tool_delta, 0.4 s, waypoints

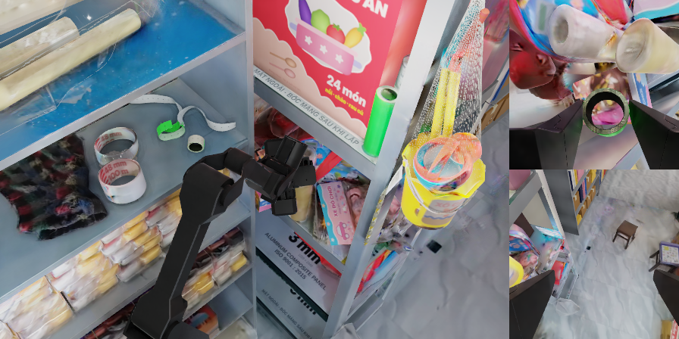R 529 587 348, 36 67 64, 87 1 -49, 86. L 72 1003 774, 14 72 68, 12 67 -74, 36. Camera 1209, 0 79 62, 100 0 0

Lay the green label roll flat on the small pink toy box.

R500500500500500500500 L474516573492495483494
